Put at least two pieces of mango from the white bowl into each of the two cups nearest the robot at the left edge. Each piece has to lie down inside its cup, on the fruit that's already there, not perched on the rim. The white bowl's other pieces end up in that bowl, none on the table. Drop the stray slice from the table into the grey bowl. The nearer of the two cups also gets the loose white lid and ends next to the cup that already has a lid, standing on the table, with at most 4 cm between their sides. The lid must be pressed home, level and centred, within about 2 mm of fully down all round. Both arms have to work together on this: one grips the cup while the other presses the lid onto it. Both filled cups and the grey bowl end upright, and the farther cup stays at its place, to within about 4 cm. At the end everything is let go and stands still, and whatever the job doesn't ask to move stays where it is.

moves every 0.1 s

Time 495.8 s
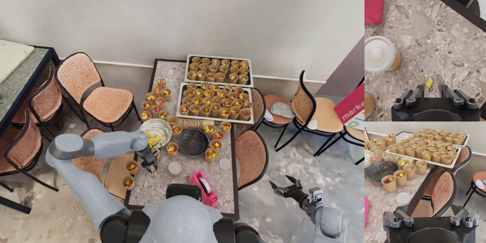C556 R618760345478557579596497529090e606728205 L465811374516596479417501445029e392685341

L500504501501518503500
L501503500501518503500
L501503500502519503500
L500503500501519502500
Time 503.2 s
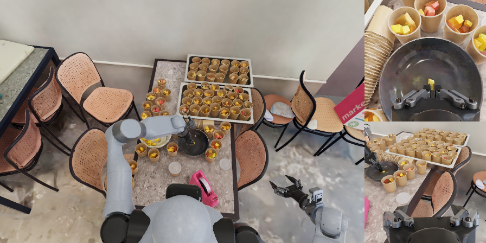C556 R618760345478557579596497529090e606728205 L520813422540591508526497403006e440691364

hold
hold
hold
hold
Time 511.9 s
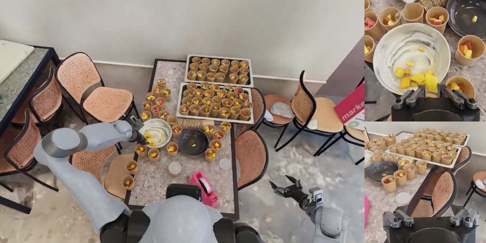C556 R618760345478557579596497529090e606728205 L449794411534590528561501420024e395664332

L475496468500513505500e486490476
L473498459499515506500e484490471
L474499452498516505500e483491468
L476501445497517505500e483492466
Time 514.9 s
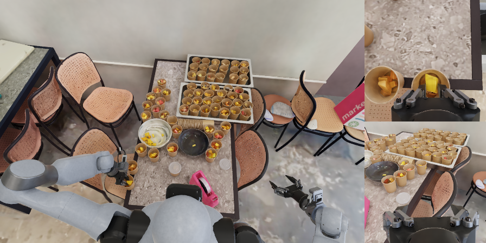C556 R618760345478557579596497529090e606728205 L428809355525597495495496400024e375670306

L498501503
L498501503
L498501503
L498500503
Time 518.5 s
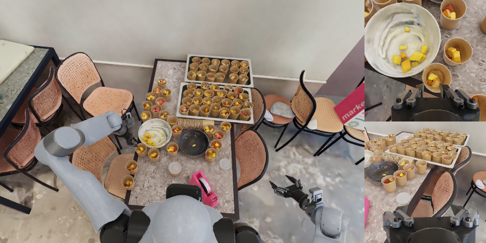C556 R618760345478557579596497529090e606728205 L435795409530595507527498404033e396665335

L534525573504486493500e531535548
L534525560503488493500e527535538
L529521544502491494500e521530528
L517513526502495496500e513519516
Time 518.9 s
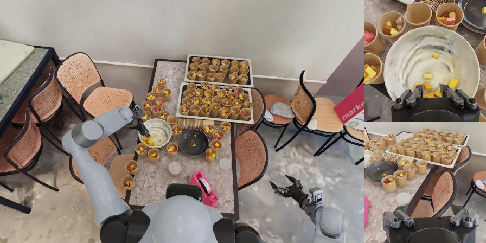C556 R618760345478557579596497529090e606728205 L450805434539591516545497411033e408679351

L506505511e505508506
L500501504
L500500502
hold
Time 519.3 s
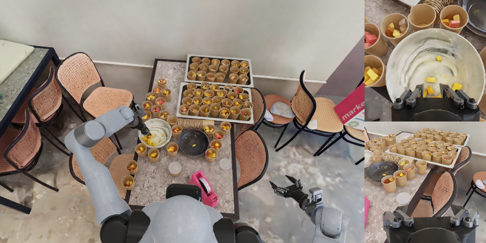C556 R618760345478557579596497529090e606728205 L451805435539590517546497411033e410681352

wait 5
L505509503500496500509
L509517506500492499509
L509518503500493499506
L504515501500497500500
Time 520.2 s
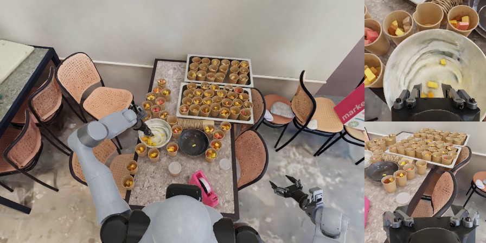C556 R618760345478557579596497529090e606728205 L454811437539590522553498415041e411684354

L502513500
L501512500
L499509501
L500507501
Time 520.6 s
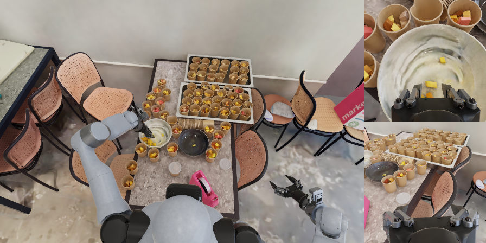C556 R618760345478557579596497529090e606728205 L454816437539590521553498415041e412687355

L500505501
L500504501
L500504501
L500505501
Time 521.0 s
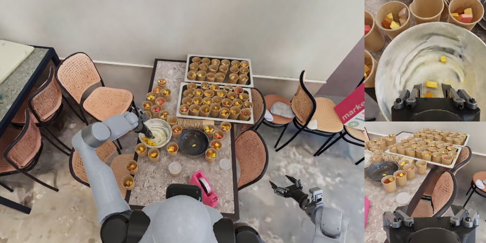C556 R618760345478557579596497529090e606728205 L454817437538590521553498415041e412688355

L500505501
L500502501
hold
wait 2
L500500501500499500494
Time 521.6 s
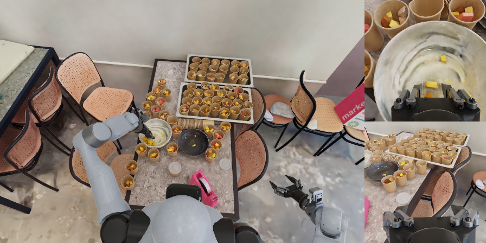C556 R618760345478557579596497529090e606728205 L454818437539590521553498415041e412689356

L499500501500500500494
L499500500500500500488
L500500499500500500488
L500500499500500500488
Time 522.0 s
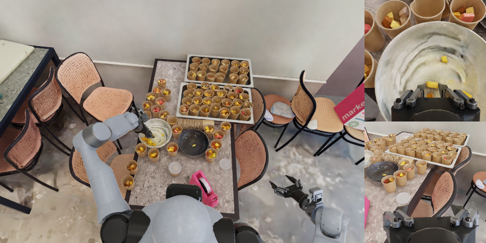C556 R618760345478557579596497529090e606728205 L454818437538590522553498415027e412689356

L500500499500500500488
L500500500500500500488
L500500500500500500488
L500500500500500500494
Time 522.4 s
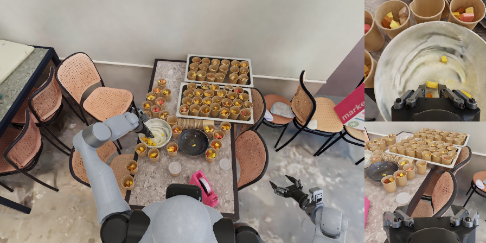C556 R618760345478557579596497529090e606728205 L454818437538590522553498415024e412689356

L500500500500500500494
L497480492500500500494
L495461484500500500504
L491456473
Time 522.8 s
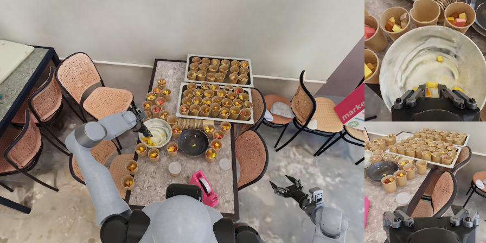C556 R618760345478557579596497529090e606728205 L452808433538590522553498415024e407681350

L489464461
L487470453
L489468454
L489467456
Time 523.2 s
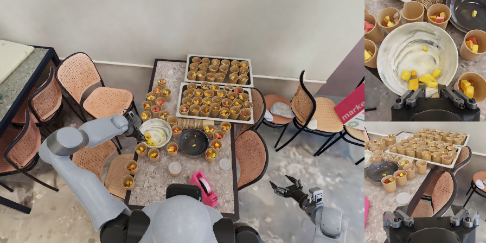C556 R618760345478557579596497529090e606728205 L446795416538590522553498415024e395669335

L488468456
L488467456
L488467456
L495481473e492486471
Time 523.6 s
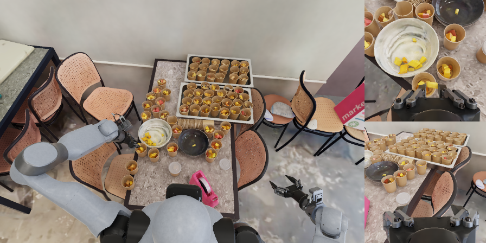C556 R618760345478557579596497529090e606728205 L440783400538590522553498415024e385662317

L500494491e502491493
L500500498
hold
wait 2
L499507491499504504500e505495503
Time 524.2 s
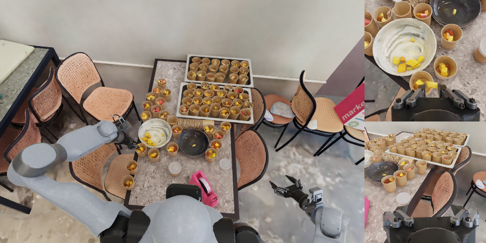C556 R618760345478557579596497529090e606728205 L440782398538590521552498415024e387659316

L494522467498514513500e519482510
L486536438495525522500e536468515
L475538414491531526500e549461517
L467529408490532524500e554462515
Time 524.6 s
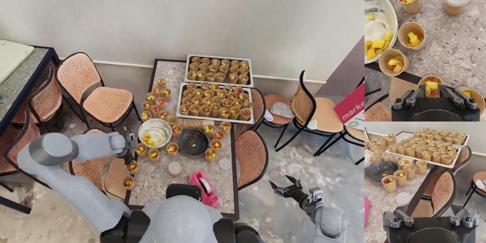C556 R618760345478557579596497529090e606728205 L432794375513599506516504401024e400648321

L467517417490527519500e549469510
L476508443492516512500e533481506
L490502475496506505500e514493503
L498500495
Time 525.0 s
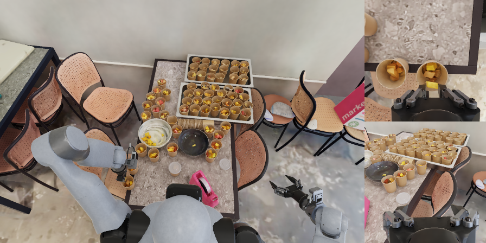C556 R618760345478557579596497529090e606728205 L425797357498600497496497400024e413640323

hold
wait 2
L500502501
L499504501
L499505500
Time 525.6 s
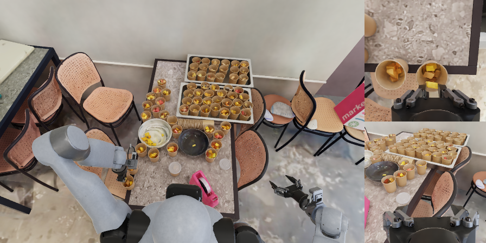C556 R618760345478557579596497529090e606728205 L425798356498600497496497400024e413641324

L499505501
L500505502
L499505502
L499505502
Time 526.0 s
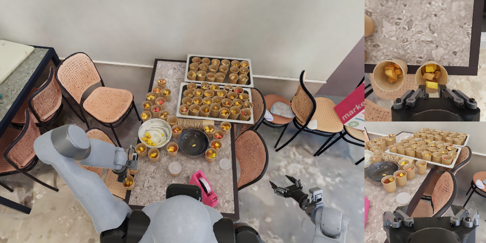C556 R618760345478557579596497529090e606728205 L425800356498600497496496400024e412642326

L499506502
L499506502
L499505502
L499505502
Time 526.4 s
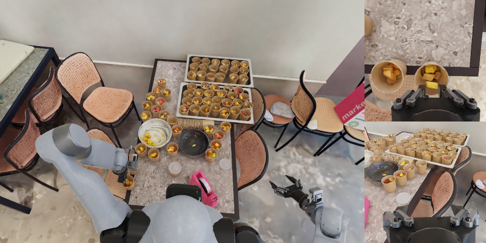C556 R618760345478557579596497529090e606728205 L425802356498600497496496400024e412644327

L499505503
L499505502
L499505502
L499505502
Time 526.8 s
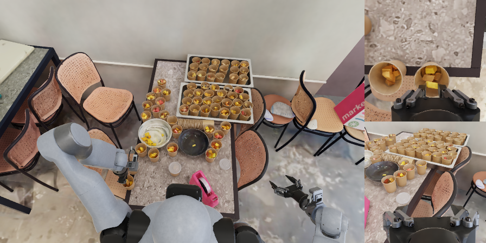C556 R618760345478557579596497529090e606728205 L425804356498600496496496400024e412645329

L499505502
L499505502
L500505502
L500505503
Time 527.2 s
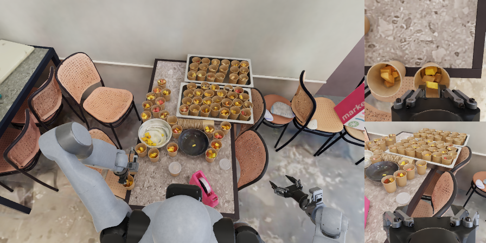C556 R618760345478557579596497529090e606728205 L425806356498600497495496400024e411647331

L499506502
L499506502
L499505502
L499505502
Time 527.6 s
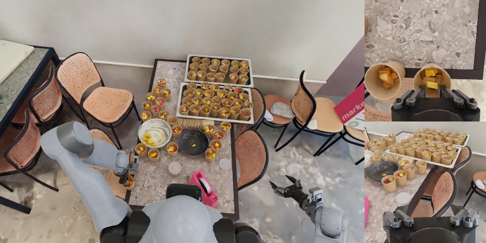C556 R618760345478557579596497529090e606728205 L425808356498600496495496400024e411648332

L499505502
L499503502
L499501503
L499500502
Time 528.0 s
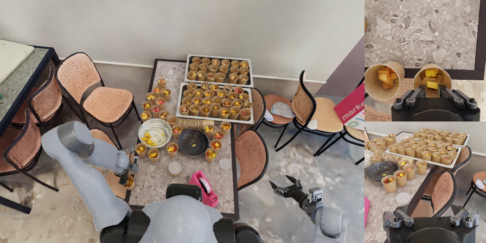C556 R618760345478557579596497529090e606728205 L425809356498600497496496400024e411649333

L499500502
hold
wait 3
L500500500500500500514
L500500500500500500509
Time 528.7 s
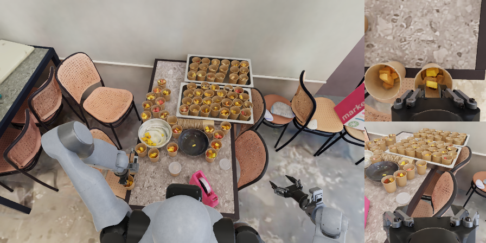C556 R618760345478557579596497529090e606728205 L425809357498600497496497400029e411650333

L500500500500500500505
hold
hold
hold
L501478506
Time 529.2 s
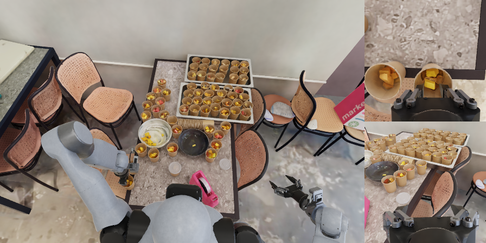C556 R618760345478557579596497529090e606728205 L425808357498600496496496400032e411648332

L503457512
L507454530
L509461540
L505478531
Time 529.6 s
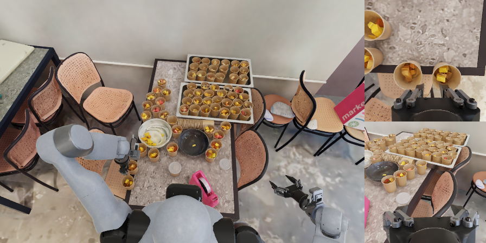C556 R618760345478557579596497529090e606728205 L428792368498600496496496400032e416640325

L502492514
hold
L501500498
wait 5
L500501503e500501502
L499502512e502503507
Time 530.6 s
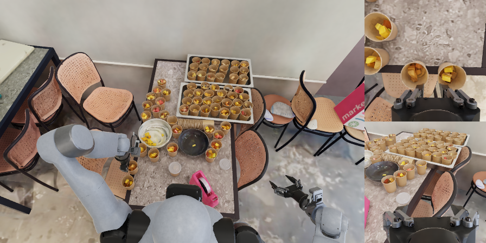C556 R618760345478557579596497529090e606728205 L428791370498600497496496400032e417640325

L498502526501502499500e506506513
L498503539501504498500e509510519
L497504549501505498500e510514525
L498505557501506499500e512518529
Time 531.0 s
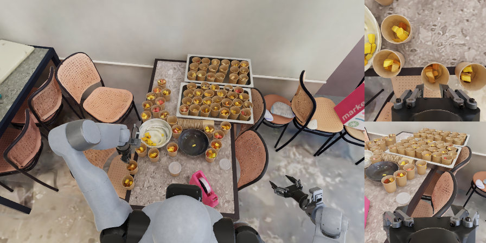C556 R618760345478557579596497529090e606728205 L429793382501600496491496401032e420643332

L500506562501507499500e514522532
L503507566502509498500e516526533
L505507566502510498500e517530533
L508508564501511499500e517534533
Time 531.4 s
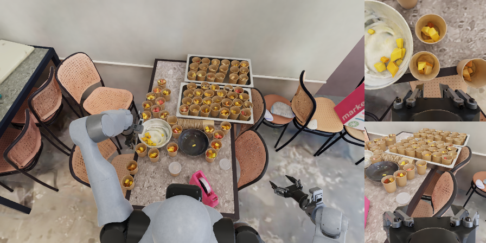C556 R618760345478557579596497529090e606728205 L432796409504600496476497403032e427655346

L511509561500513499500e517537531
L514510556500513498500e517538529
L514510551501512499500e516538525
L515510544501512499500e515536521
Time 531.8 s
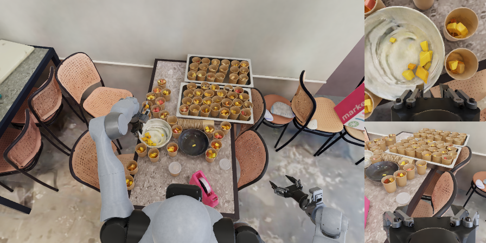C556 R618760345478557579596497529090e606728205 L438800427505600494460497409032e434668356

L515509537501512499500e514535518
L512508530500510500500e512531514
L510507523500508500500e509527511
L508506518501506500500e507520507
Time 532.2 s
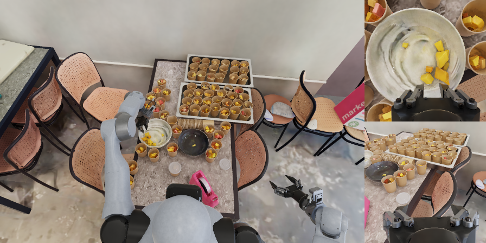C556 R618760345478557579596497529090e606728205 L445804439505600492445497417032e439681362

L504503510501503500500e504511504
L501501505e501505501
L500500502
L500500501
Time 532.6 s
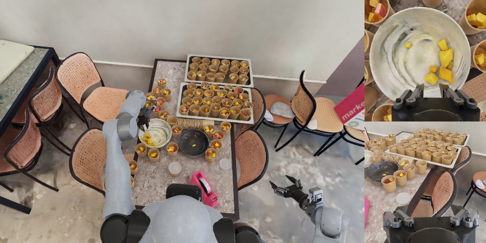C556 R618760345478557579596497529090e606728205 L446804441505600493444497417032e440683363

hold
hold
L499502501501507505513
L499504500502514509513
L504505498502516510509
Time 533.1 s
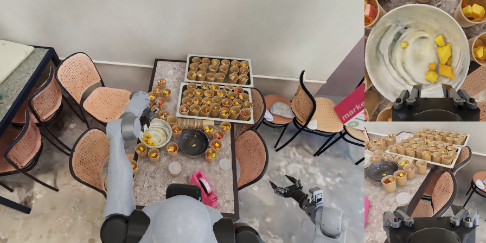C556 R618760345478557579596497529090e606728205 L446805442496600495434494425044e444682363

L501506497502515511500e506496499
L500506498502516511500e501497499
L507506498501515508500
L505505498502515510500
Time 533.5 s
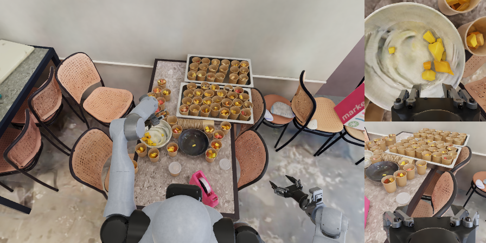C556 R618760345478557579596497529090e606728205 L447807441480598502420484442044e447681363

L502506499502516511500
L500511497501510507500e493505501
L500514497500504502500e480511503
L503515496
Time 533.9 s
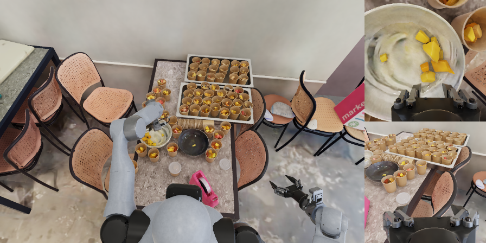C556 R618760345478557579596497529090e606728205 L447811441472596506415478452044e447682363

L503512498500501500500
L501507501
L501506501e486510501
L500506501e482511501
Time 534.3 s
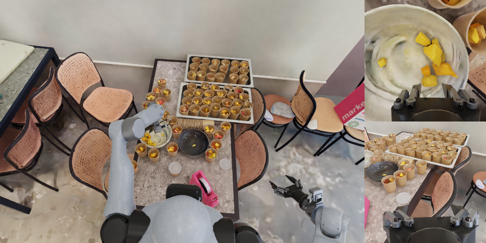C556 R618760345478557579596497529090e606728205 L447815440471595507414477454044e445685364

L503507500500500499500
L503505500
L501504501
L501503501e488508500
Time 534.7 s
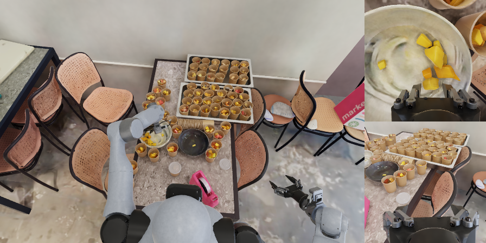C556 R618760345478557579596497529090e606728205 L448816440471595507414477454044e443687364

L500502501e488507500
L502502499
hold
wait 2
L499501500500500501494
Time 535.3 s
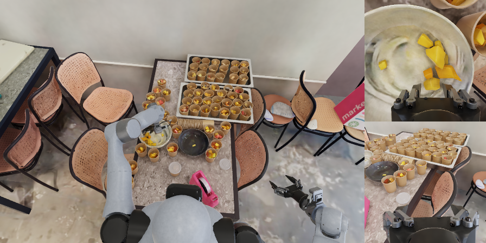C556 R618760345478557579596497529090e606728205 L448817441471595507414478454044e441689364

L499500500500500501494
L500500500500500500488
L500500500500500500488
L500500500500501500488
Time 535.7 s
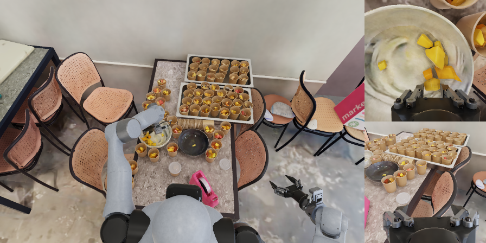C556 R618760345478557579596497529090e606728205 L448817440471595507414477454033e441689364

L500500500500501500488
L500500500500500500494
L501500500500500500494
L499480492500500500494
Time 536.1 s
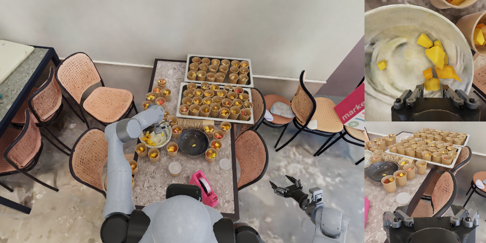C556 R618760345478557579596497529090e606728205 L448816440471595507414477454033e440687363

L497460484500500500504
L493454472
L491463460
L490469451e466460473
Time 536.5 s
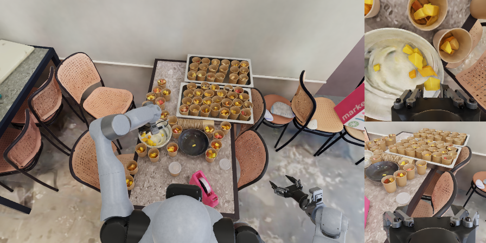C556 R618760345478557579596497529090e606728205 L444800428470595508414477453033e432670357

L491469451e467463470
L498481470
L501494489
L499501498
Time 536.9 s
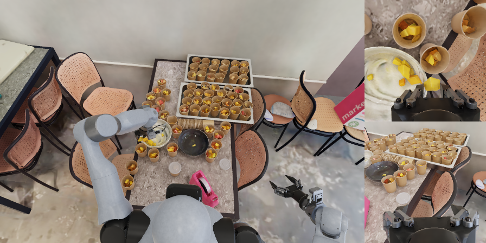C556 R618760345478557579596497529090e606728205 L443793418471595507414478454033e424662350

hold
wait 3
L491501491499495498500e491498495
L474502469497483491500e470492481
L462504442495470482500e446489463
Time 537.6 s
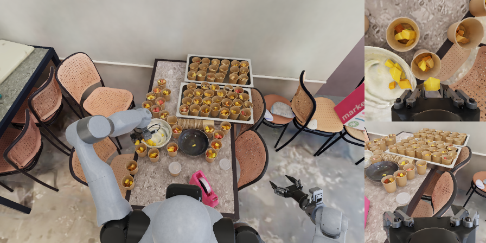C556 R618760345478557579596497529090e606728205 L438794413476597502418481445033e420661348

L468507425494462476500e432492448
L489509420493461474500e433500443
L510508432493467475500e446507449
L515504458495479483500e467507466
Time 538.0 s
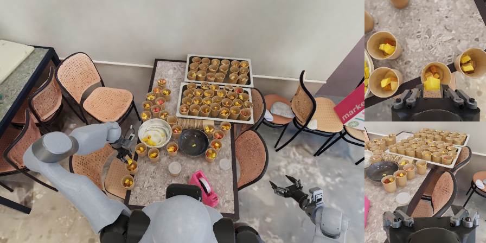C556 R618760345478557579596497529090e606728205 L429798382518598488458496409033e392661327

L508500484498492493500e487503486
L503498499
L502498502
L502499502
L502499502
L501499502
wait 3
L500508501
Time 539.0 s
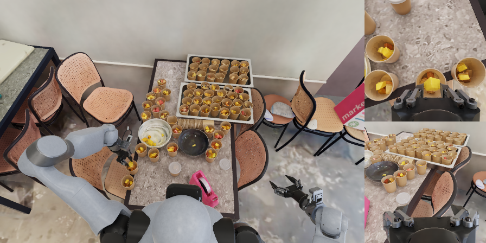C556 R618760345478557579596497529090e606728205 L430798380522597488461497408033e389662324

L500514501
L499516498
L499513499
L499510500
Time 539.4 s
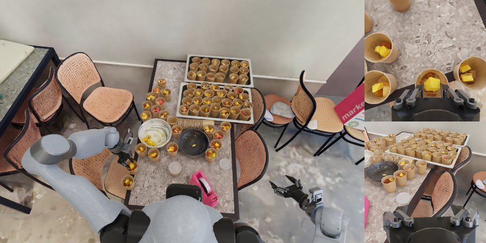C556 R618760345478557579596497529090e606728205 L431803380522597488461497408033e390664327

L499508500
L498507501
L498506500
L498506500
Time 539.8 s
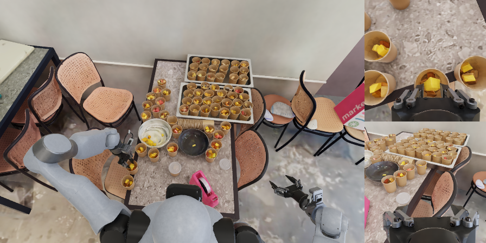C556 R618760345478557579596497529090e606728205 L431806380522597488461497408033e390666328

L499506500
L499506501
L499504501
L498502500
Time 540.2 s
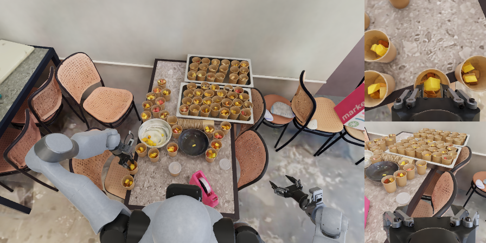C556 R618760345478557579596497529090e606728205 L431807380522597488461497408033e390667329

L498501500
hold
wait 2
L499500500500500501514
L499500500500500501509
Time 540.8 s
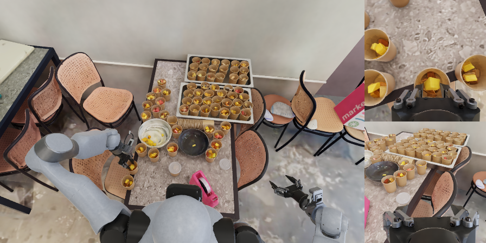C556 R618760345478557579596497529090e606728205 L430808380522597488461497408038e390667329

L500500500500500500506
hold
hold
hold
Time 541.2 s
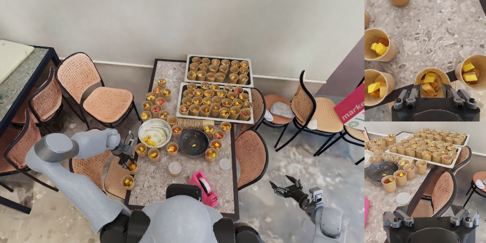C556 R618760345478557579596497529090e606728205 L430808380521597488461497408042e391666329

L502478505
L504456511
L514452528
L521461539
